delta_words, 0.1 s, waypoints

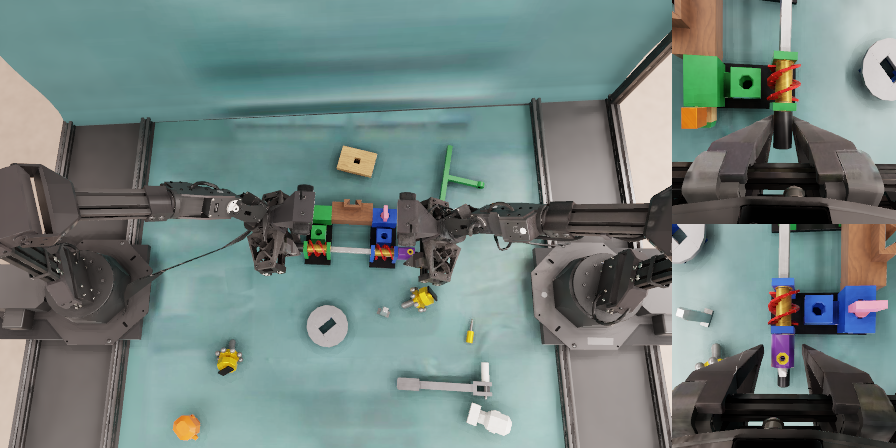R 123 979 231, -51 86 -7, 6 11 99, 37. L -89 985 243, 48 86 -16, -3 -17 -99, 15. Camera 1039, -1 96 28, 100 1 0

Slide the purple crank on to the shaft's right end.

R right 3 down 1 tipaway 0 open 1 L left 1 tipaway 0 open 18
